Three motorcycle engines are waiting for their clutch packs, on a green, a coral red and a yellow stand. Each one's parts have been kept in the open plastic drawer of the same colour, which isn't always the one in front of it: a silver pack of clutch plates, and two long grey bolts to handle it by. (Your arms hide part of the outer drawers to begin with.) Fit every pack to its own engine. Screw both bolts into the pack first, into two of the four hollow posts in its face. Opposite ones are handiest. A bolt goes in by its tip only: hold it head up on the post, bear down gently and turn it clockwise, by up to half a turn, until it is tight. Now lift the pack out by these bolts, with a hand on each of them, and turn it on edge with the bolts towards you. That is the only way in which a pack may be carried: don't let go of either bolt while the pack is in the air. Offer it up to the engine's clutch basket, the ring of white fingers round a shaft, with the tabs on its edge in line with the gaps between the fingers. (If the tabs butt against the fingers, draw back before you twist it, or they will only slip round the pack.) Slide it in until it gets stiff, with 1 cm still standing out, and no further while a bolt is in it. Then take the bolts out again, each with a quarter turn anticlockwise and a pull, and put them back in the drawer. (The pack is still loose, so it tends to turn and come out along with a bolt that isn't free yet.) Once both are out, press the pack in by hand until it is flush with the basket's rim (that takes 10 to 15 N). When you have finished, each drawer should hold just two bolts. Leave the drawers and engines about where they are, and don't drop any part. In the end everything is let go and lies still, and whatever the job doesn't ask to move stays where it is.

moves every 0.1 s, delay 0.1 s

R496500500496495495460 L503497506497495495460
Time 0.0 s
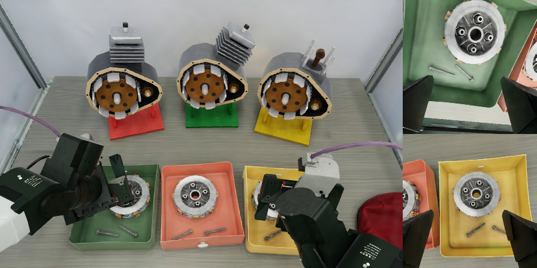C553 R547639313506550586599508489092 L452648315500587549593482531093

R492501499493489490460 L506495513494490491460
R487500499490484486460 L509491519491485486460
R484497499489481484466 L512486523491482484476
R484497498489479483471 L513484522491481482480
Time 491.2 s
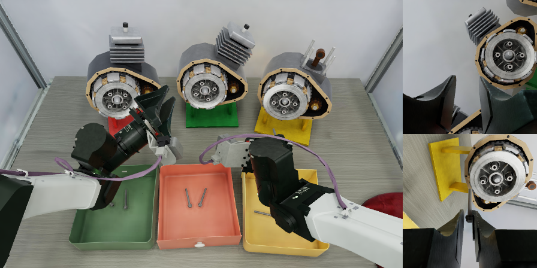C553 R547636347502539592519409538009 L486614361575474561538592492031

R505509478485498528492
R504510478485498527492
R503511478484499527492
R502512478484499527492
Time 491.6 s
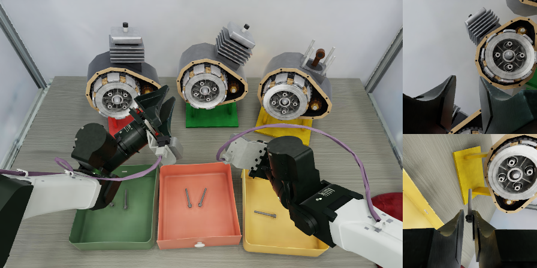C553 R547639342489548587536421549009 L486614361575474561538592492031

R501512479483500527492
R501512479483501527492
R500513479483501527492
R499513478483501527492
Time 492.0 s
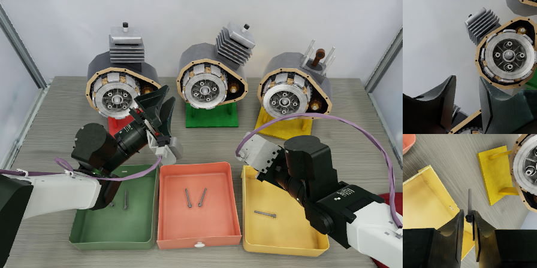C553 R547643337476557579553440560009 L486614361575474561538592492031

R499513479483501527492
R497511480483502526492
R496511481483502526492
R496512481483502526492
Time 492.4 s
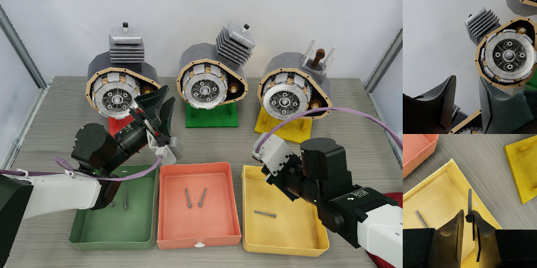C553 R546650331461562568566467568009 L486614361575474561538592492031

R496515482483502525492
R496517483484502523492
R495520489489501518492
R496519495493501513492
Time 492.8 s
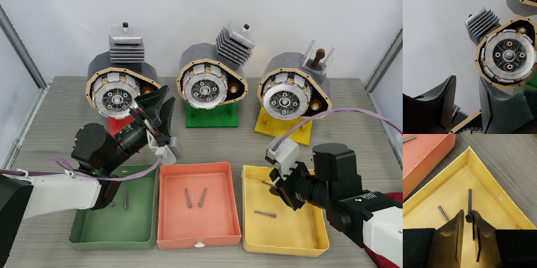C553 R546657325450564558572493569009 L486614361575474561538592492031

R497515501498501509492
R499509506502501506492
R501504508504501505492
R502502509504501504492
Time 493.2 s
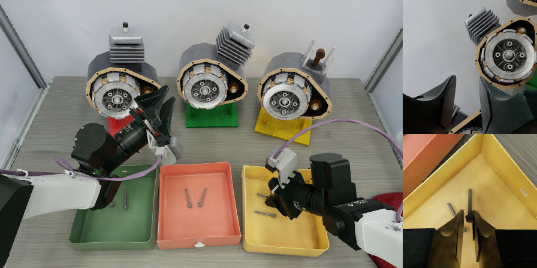C553 R544664323446565554571500570009 L486614361575474561538592492031

R502500509504502503492
R503500509504502503492
R503501507504502502492
R503503507503502502492
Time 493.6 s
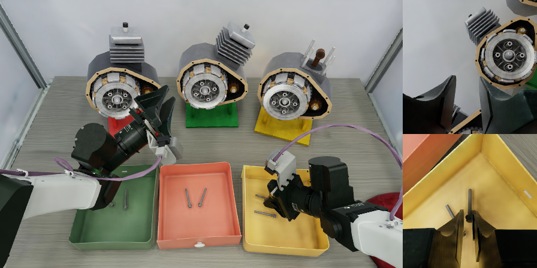C553 R544667323446564555571500570009 L486614361575474561538592492031

R503500507503502502492
R503497507503502502492
R503494507503502502492
R503493506503502502492
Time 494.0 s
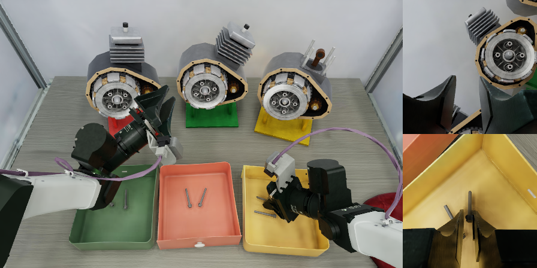C553 R544668324446563555571500570009 L486614361575474561538592492031

R503494506503502502492
R504494505503502502492
R504494505502502501492
R503495504
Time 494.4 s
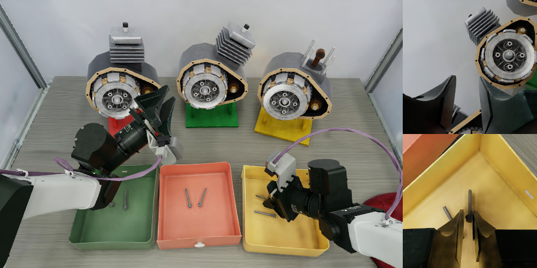C553 R545668324446562557572500569009 L486614361575474561538592492031

R500495503
R499495502
R499495502
R500495502
R500496502
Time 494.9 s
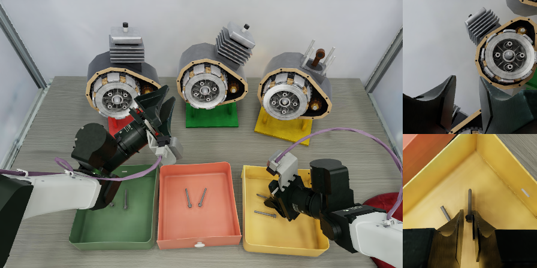C553 R545668324446562557573500569009 L486614361575474561538592492031

R500498501
hold
hold
R500499501500499500515
R500499501500499500515
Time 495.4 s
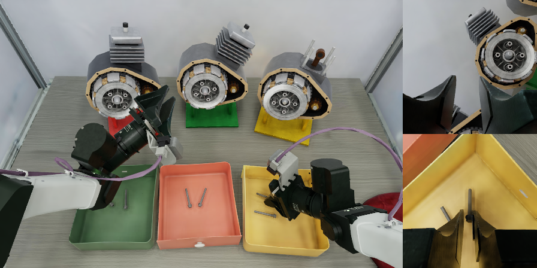C553 R545667325446561558573500569009 L486614361575474561538592492031

R500499501500499500513
hold
hold
hold
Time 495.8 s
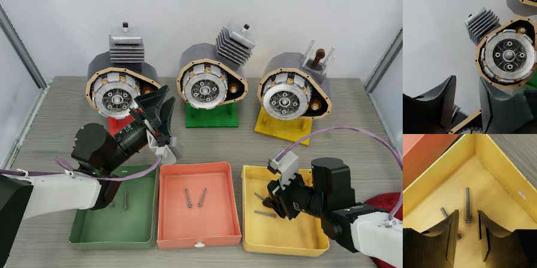C553 R545666325445561558573500569023 L486614361575474561538592492031

R500502499
R500502499
R500502499
R503492497
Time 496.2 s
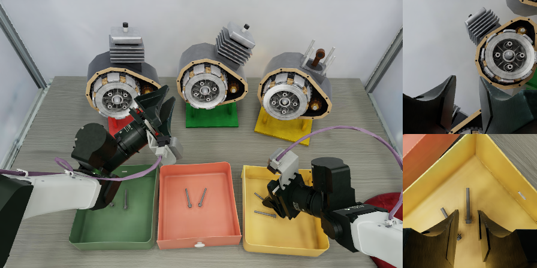C553 R545666325445561557572500569023 L486614361575474561538592492031

R505481495
R507471493
R507465493
R505469495501503501500
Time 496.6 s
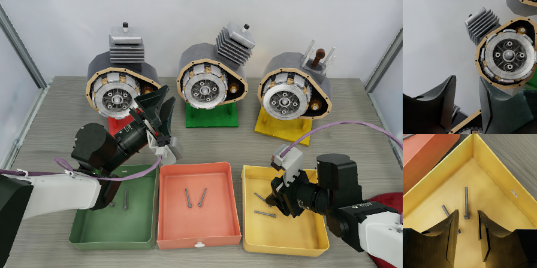C553 R547658325446559559573498569023 L486614361575474561538592492031

R504477497500506501500
R503484507501513501500
R503485519503521502500
R504483529506526503500
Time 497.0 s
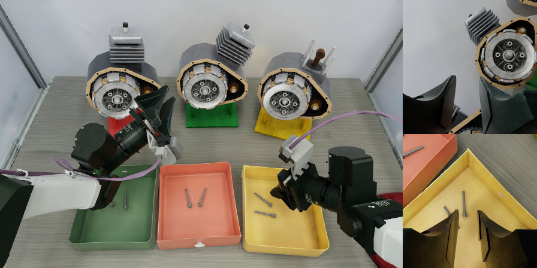C553 R548651326449558564577497564023 L486614361575474561538592492031

R503479535510529504500
R505475540513531504540
R506473543514532504540
R506473544514532505540
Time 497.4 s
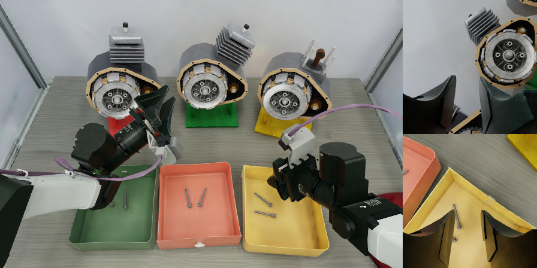C553 R547647333464552577589494546061 L486614361575474561538592492031

R507472544514533505524
R508471543515534506519
R508471541516534506509
R510470540516534506500
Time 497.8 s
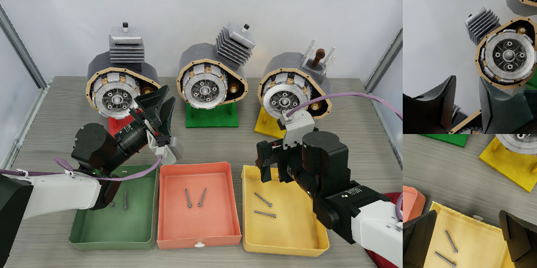C553 R547641344484543589597492521084 L486614361575474561538592492031

R510470539516534506500
R511470538516534506500
R510470536517534506500
R511474533515532506500
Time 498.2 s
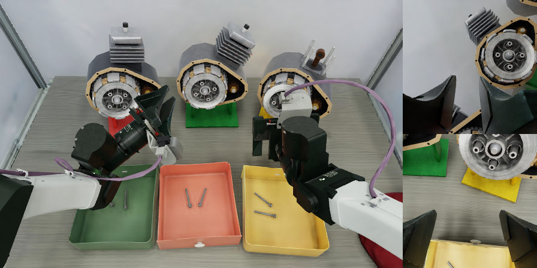C553 R548634355507533594600493495085 L486614361575474561538592492031

R511478529514529505500
R511482523512524505500
R511488517509518504500
R510493513507513503500
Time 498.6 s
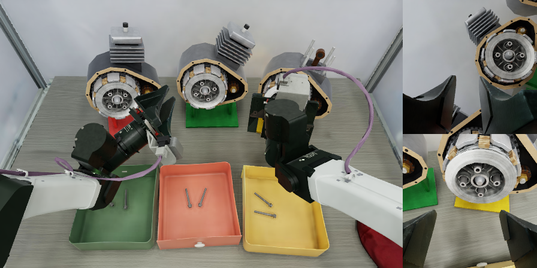C553 R550630364525525594597496475085 L486614361575474561538592492031

R509496511506510503500
R509498511505509502500
R508499511504508502500
R509499511504507502500
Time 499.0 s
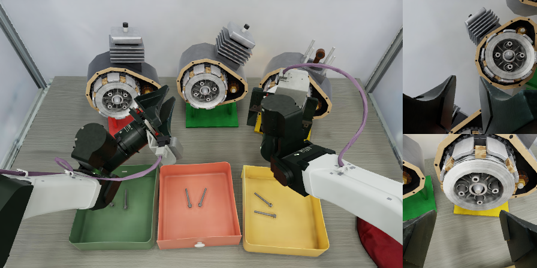C553 R550629366528523593596497472085 L486614361575474561538592492031

R510499511504507502500
R509499509504507502500
R507499507504506502500
R506499504504505502500
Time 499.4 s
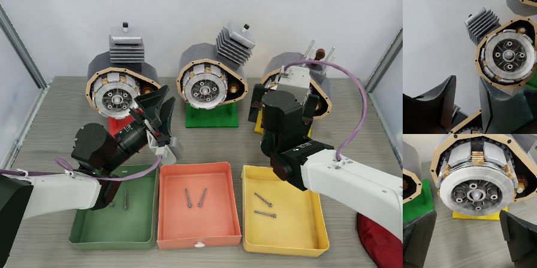C553 R551629369530523593595497470085 L486614361575474561538592492031

R506499503504505502500
R506499503503505502500
R505500502503505502500
R505501501502505501500
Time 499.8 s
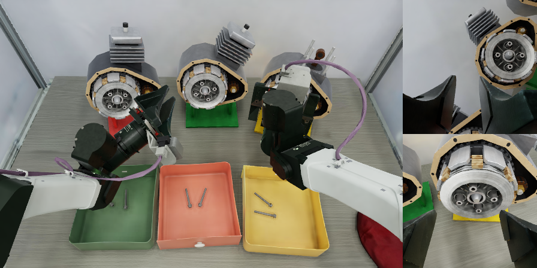C553 R552629369530522593595498469085 L486614361575474561538592492031

R504500501502504501500
R502500500501503501500
hold
hold
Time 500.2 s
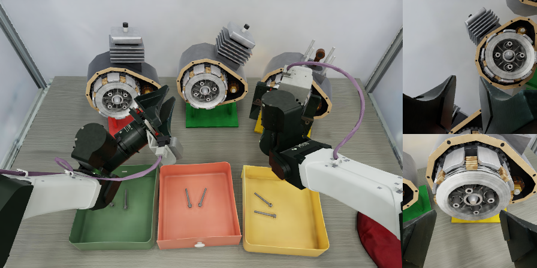C553 R553629370534520592594500465085 L486614361575474561538592492031

hold
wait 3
R500502502
R503504503
R504506505
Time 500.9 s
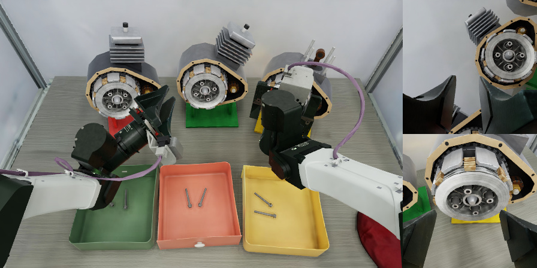C553 R553629370535520592594500465085 L486614361575474561538592492031

R505507506
R505505507
R503503507
R500500507
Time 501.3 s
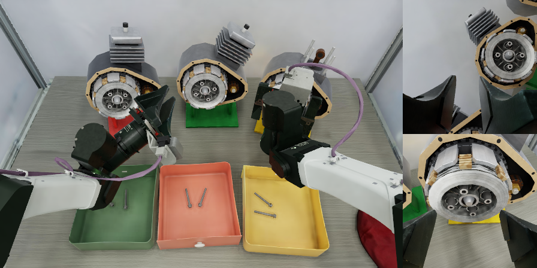C553 R555631371536521591593500463085 L486614361575474561538592492031

R499499508501497500500
R499498508501497500500
R500499508501497500500
R503500509
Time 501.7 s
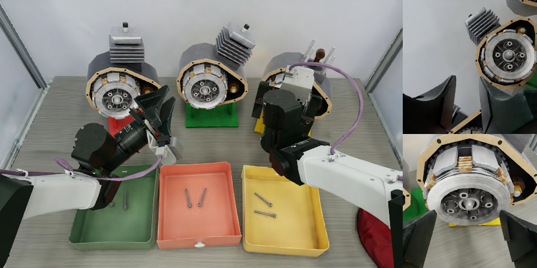C553 R555632373536521591593500463085 L486614361575474561538592492031

R504499510500497500500
R504499509
R506499511
R509500512
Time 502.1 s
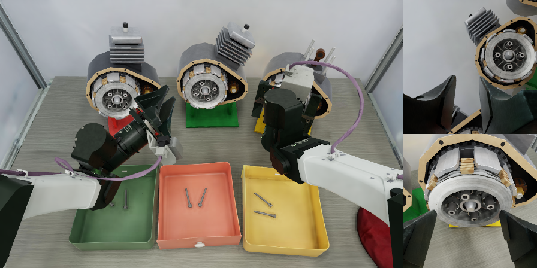C553 R555632373535521591594500465085 L486614361575474561538592492031

R510500513
R511501515
R511501516
R511501516
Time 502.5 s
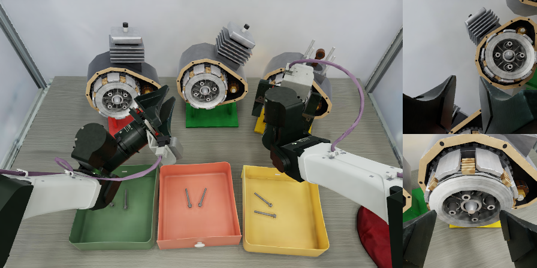C553 R555632374534521592594500465085 L486614361575474561538592492031

R511501513
R510500511
R510500509
R510500509
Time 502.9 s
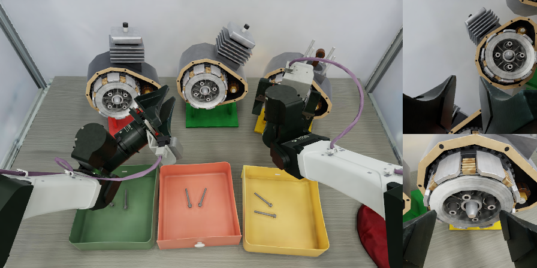C553 R556632375534521592594500465085 L486614361575474561538592492031

R510500509
R510500509
R510500509
R510500509
R510500509
R510500509
R510500509
R510500509
R510500509
R504497496
R498494482
R498495482
R494492469
R490485462
R488483458
R490484460
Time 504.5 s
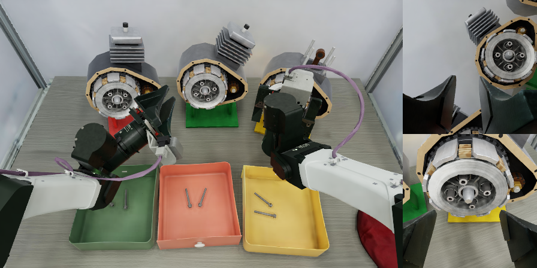C553 R554632369534521592594500466085 L486614361575474561538592492031

R495490466
R499498469
R499503472497500498500
R500503475497500498500
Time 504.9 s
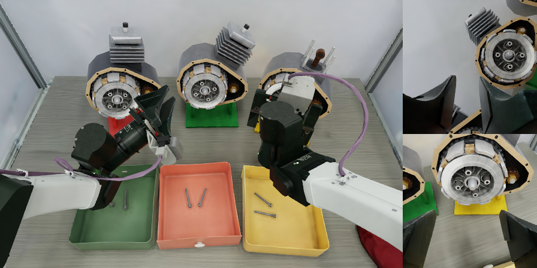C553 R550627361533519592594502466085 L486614361575474561538592492031

R500502478498500498500
R501501480
R501502480
R501502480
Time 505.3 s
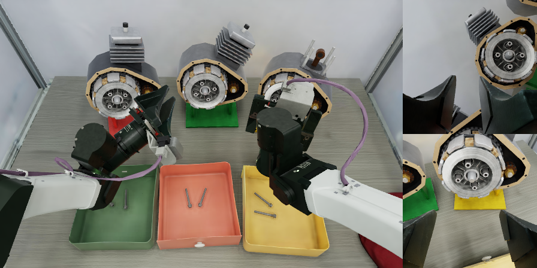C553 R549626357533519592594502466085 L486614361575474561538592492031

R500501481
R501501484
R502503487497500498500
R504504489497500498500
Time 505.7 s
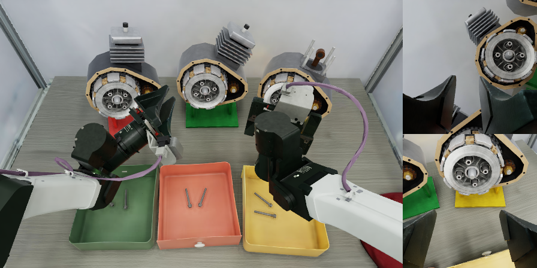C553 R548625355533518593594502466085 L486614361575474561538592492031

R504505489497500498500
R503504490
R503503490
R502502491
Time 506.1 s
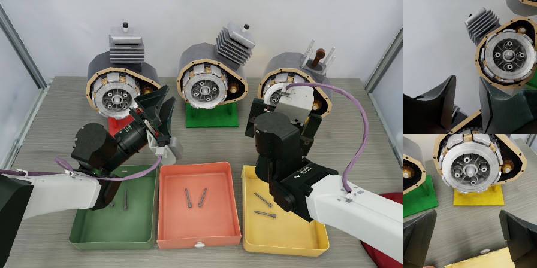C553 R548626354534519592594501466085 L486614361575474561538592492031

R502502494
R501502497
R501503499
hold
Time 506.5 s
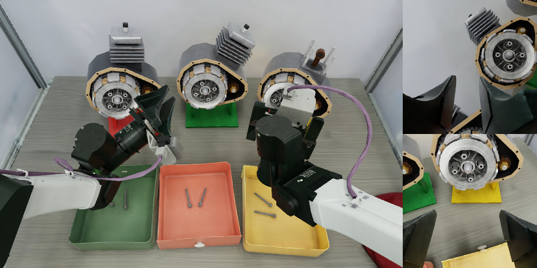C553 R549626352534520592594500466085 L486614361575474561538592492031

hold
hold
hold
hold
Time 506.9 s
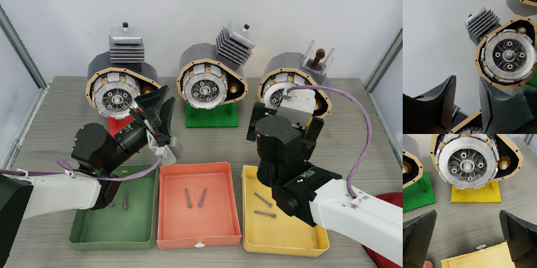C553 R549626352534520592594500466085 L486614361575474561538592492031

hold
hold
hold
hold
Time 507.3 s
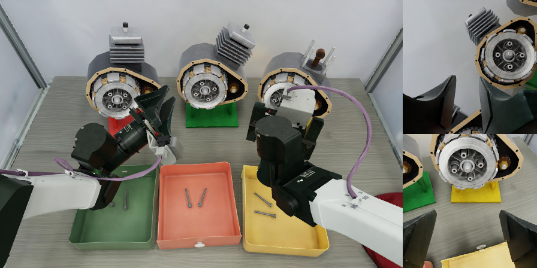C553 R549626352534520592594500466085 L486614361575474561538592492031

hold
hold
hold
hold
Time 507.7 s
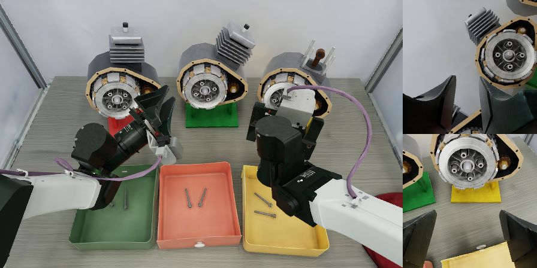C553 R549626352534520592594500466085 L486614361575474561538592492031

done
